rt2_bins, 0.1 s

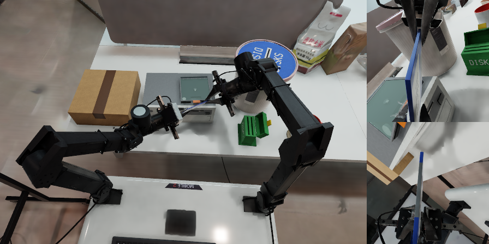R 310 -72 239, 0 73 -69, -76 -44 -47, 3. L 284 7 205, 55 -82 -11, -76 -44 -48, 11. Camera -186 -9 864, 54 3 -84, 6 -100 1

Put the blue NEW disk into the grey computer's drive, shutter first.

0 128 128 128 128 128 128 255 128 128 128 128 128 128 255
